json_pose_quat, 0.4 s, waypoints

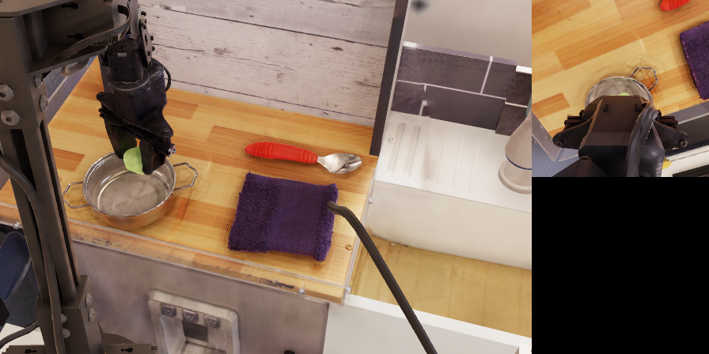R 271 84 60, -3 -1 -100, -36 -93 2, 30. Camera -175 -185 587, 64 19 -75, 28 -96 0
{"arm": {"position": [0.271, 0.084, 0.060], "rotation": [0.006, 0.983, -0.185, -0.016], "gripper": 0.030}}

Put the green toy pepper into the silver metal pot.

{"arm": {"position": [0.251, 0.093, 0.064], "rotation": [0.003, 0.981, -0.194, -0.007], "gripper": 0.000}}
